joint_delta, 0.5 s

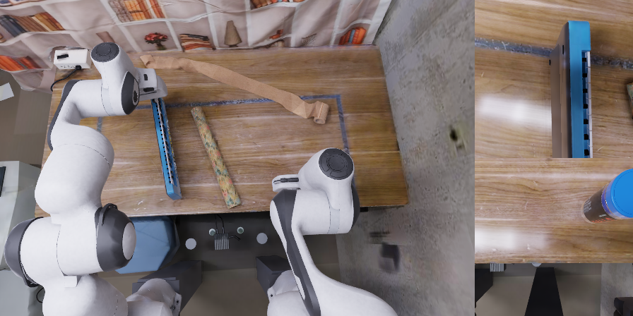R joints -1 -39 -1 -158 -1 119 45, 331 -261 310, 0 -1 -100, -1 -100 1, 78. L joints 0 24 0 -98 0 123 37, 663 248 247, 1 -1 -100, 15 -99 1, 78. Camera 199 -47 1152, 26 -2 -96, -6 -100 1

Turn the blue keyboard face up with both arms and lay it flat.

L498555502579502467487500
